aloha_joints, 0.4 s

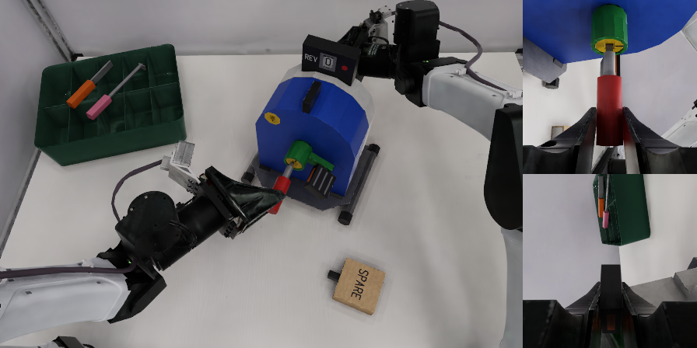R joints 12 134 101 7 -51 70, 529 -32 171, 39 88 -26, -10 -24 -96, 16. L joints -36 84 18 58 9 -73, 269 31 161, 69 -71 -12, -11 -27 96, 22. Camera -3 6 703, 50 7 -86, 4 -100 -5
[-0.637, 1.463, 0.318, 1.005, 0.162, -1.269, 0.26, 0.218, 2.332, 1.764, 0.131, -0.890, 1.228, 0.19]

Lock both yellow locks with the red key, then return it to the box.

[-0.637, 1.474, 0.326, 1.008, 0.167, -1.265, 0.00, 0.218, 2.332, 1.764, 0.131, -0.890, 1.228, 0.04]
